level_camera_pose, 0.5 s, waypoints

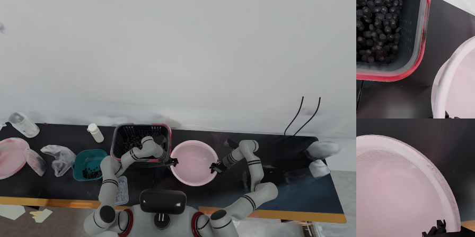R 234 1217 411, -41 91 -9, 86 35 -38, 5. L 1 1209 449, 36 93 3, 92 -36 13, 5. Camera 1434, 2 84 54, 100 -2 0
R558804353459591491586535462005 L500802362536593503592464513005

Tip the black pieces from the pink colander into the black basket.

R560810350458590492584535459000 L502810361535594502593465510000
